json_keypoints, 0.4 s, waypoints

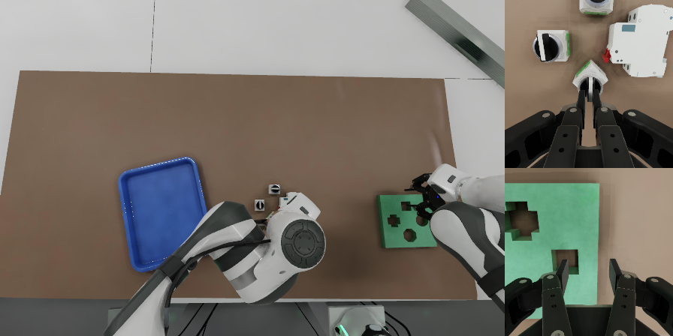R 475 -527 48, 0 0 -100, 100 3 0, 47. L 398 -75 79, -1 0 -100, 1 -100 0, 11. Camera 461 8 751, 15 -2 -99, 0 -100 2
{"right": {"points": [475.4, -526.8, 167.8, 441.5, -527.7, 47.9, 508.5, -525.9, 47.7]}, "left": {"points": [398.5, -75.0, 199.4, 397.8, -90.1, 79.4, 397.5, -59.5, 79.4]}}

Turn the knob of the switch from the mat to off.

{"right": {"points": [475.6, -527.1, 167.7, 441.7, -528.0, 47.8, 508.8, -526.2, 47.6]}, "left": {"points": [403.4, -74.9, 185.0, 401.3, -88.6, 64.8, 401.5, -58.9, 65.1]}}
